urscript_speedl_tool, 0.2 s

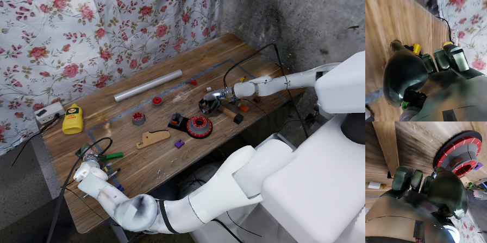R 114 964 758, -51 72 -48, 60 -11 -79, 0, tips 46 -151 236, 44 -158 234, 37 -138 147, 59 -137 142, 72 -143 123. L -473 984 466, -71 70 -4, -6 0 100, 88, tips -44 124 233, -43 227 229, -9 153 138, 12 156 132, 27 165 118. Camera 1002, 0 81 59, 100 0 0

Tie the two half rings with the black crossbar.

speedl(in_tool([0.000, 0.000, 0.000, 0.00, 0.00, 0.00]), a=5) # right
rq_move(255) # right
set_thumb([0.000, 0.000, 0.000]) # right
set_index([0.000, 0.000, 0.000]) # right
set_middle([0.000, 0.000, 0.000]) # right
set_ring([0.000, 0.000, 0.000]) # right
set_little([0.000, 0.000, 0.000]) # right
speedl(in_tool([0.000, -0.003, 0.000, 0.00, 0.00, 0.00]), a=5) # left
rq_move(129) # left
set_thumb([0.017, 0.045, 0.004]) # left
set_index([0.017, -0.045, 0.009]) # left
set_middle([0.000, 0.000, 0.000]) # left
set_ring([0.000, 0.000, 0.000]) # left
set_little([0.000, 0.000, 0.000]) # left
